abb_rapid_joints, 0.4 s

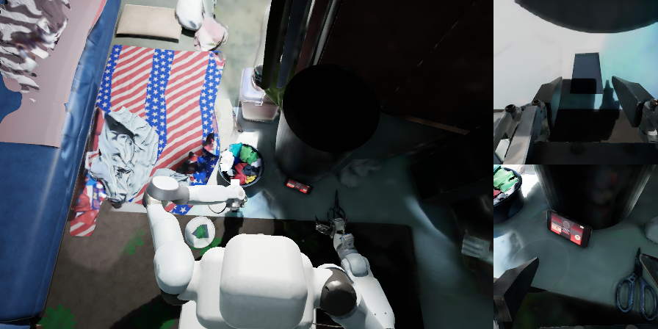R joints -122 48 42 113 33 -1 -6, 293 -340 219, 78 20 -59, 26 -97 0, 101. L joints 6 -64 86 -81 -139 10 -48, 336 94 27, 0 0 -100, 3 -100 0, 53. Camera 58 36 1570, 32 1 -95, 6 -100 1
T_ROB_R: MoveAbsJ [-121.6,48.0,42.1,112.8,33.4,-0.8,-6.0], vmax, fine, tool0;
T_ROB_R: g_MoveTo 101.4;
T_ROB_L: MoveAbsJ [5.8,-63.7,85.8,-81.0,-138.7,9.9,-48.3], vmax, fine, tool0;
T_ROB_L: g_MoveTo 53.0;

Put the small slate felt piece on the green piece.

T_ROB_L: MoveAbsJ [6.7,-64.3,86.0,-79.5,-138.3,10.0,-47.5], vmax, fine, tool0;
